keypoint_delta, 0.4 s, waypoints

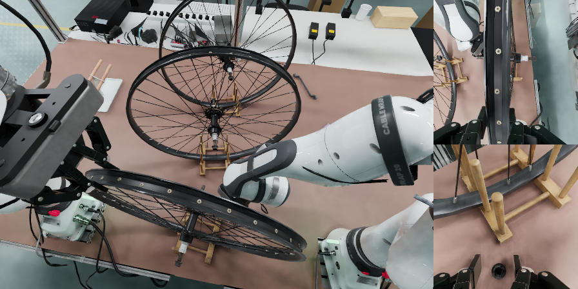R 45 820 150, -37 86 -35, -69 0 73, 44. L -191 325 118, 22 97 -5, -27 1 -96, 30. Camera 839, 0 87 49, 100 0 0

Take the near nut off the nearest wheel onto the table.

R523424518512507501494503512 L500500500508500529492500472
